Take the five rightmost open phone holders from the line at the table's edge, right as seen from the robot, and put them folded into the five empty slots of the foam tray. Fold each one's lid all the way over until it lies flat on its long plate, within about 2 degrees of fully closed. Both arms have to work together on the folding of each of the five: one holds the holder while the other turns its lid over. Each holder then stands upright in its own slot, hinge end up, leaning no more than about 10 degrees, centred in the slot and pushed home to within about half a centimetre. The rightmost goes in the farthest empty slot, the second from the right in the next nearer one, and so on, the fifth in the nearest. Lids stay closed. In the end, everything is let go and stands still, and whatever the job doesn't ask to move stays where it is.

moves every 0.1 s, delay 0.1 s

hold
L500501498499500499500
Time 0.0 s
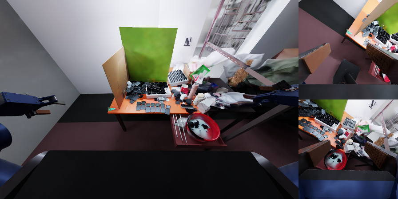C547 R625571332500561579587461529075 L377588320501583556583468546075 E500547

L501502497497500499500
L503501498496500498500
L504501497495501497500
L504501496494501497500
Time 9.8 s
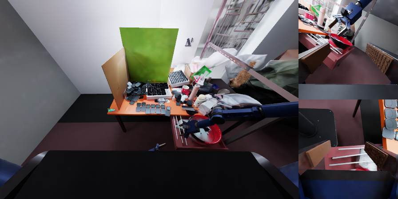C548 R569693329459590517514488598075 L542687294592500538534452419075 E500547

B518493505
B518493505
B519494505
B519494505
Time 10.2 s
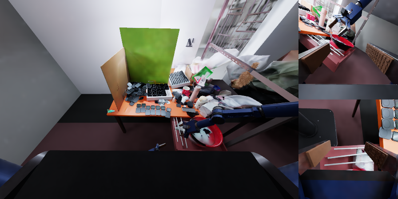C547 R568690330460590517516488598075 L541684296593500537532452419075 E500547

B519494505
B518493505
B518493505
B518493505
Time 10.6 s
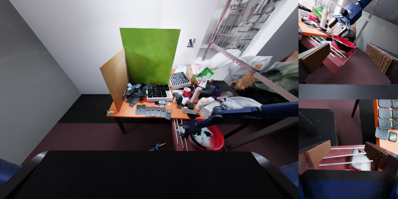C546 R567683329460590518518488598075 L538677295594500535531452418075 E500547

B518493505
B518493505
B518493505
B518493505
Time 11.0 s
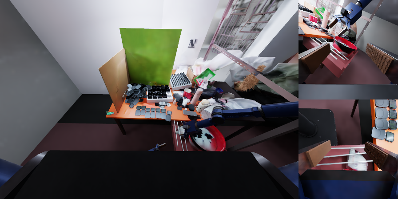C545 R569682327460590518516488598075 L541676292593500537532452419075 E500547

B518493505
B518493505
B518493505
B518494505
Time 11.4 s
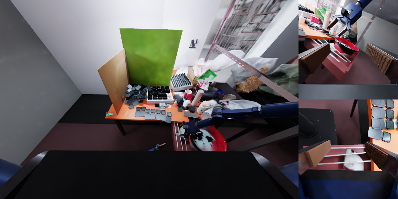C547 R567687324459590517516488598075 L539681289593500537533452419075 E500547

B518494505
B518494505
B518493505
B518493505
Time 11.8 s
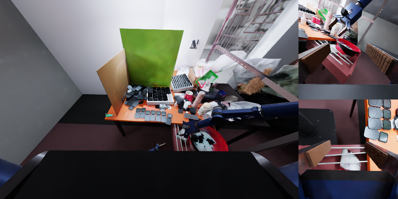C546 R567685327460590517516488598075 L539679293593500537533452419075 E500547

B518493505
B518493505
B518493505
B518493505
